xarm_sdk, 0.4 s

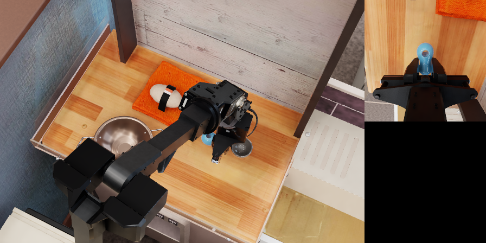R 318 -41 57, -1 1 -100, 99 14 -1, 18. Camera -14 -139 861, 38 20 -91, 46 -89 0
arm.set_servo_cartesian([317.7, -40.9, 56.7, -179.6, -0.4, 97.8])
arm.set_gripper_position(278)

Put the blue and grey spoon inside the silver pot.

arm.set_servo_cartesian([309.1, -20.6, 59.2, -180.8, 0.2, 97.7])
arm.set_gripper_position(0)
